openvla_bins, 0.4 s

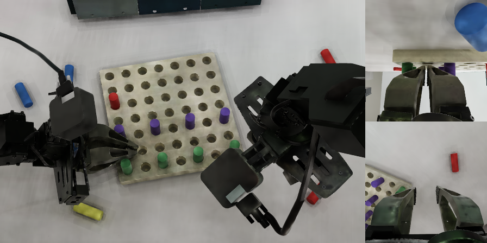R 127 46 663, 5 31 95, 60 75 -28, 31. L -77 41 724, 82 9 57, -19 -89 41, 2. Camera 702, 0 -42 -91

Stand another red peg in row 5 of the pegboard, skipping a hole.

149 142 131 143 146 109 117 128 128 128 128 128 128 8
